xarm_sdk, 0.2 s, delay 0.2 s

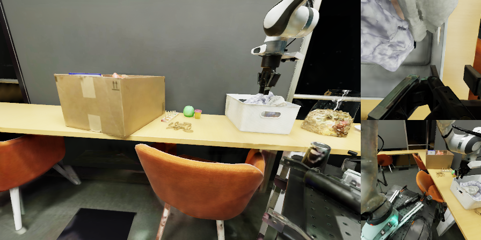R 524 -381 223, 1 -2 -100, -66 75 -2, 40. Camera 348 417 292, 63 -71 -31, -74 -68 5
arm.set_servo_cartesian([524.0, -381.3, 223.0, -179.0, -0.5, -138.9])
arm.set_gripper_position(382)

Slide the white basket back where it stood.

arm.set_servo_cartesian([534.7, -377.8, 218.3, -179.9, 0.2, -139.9])
arm.set_gripper_position(385)
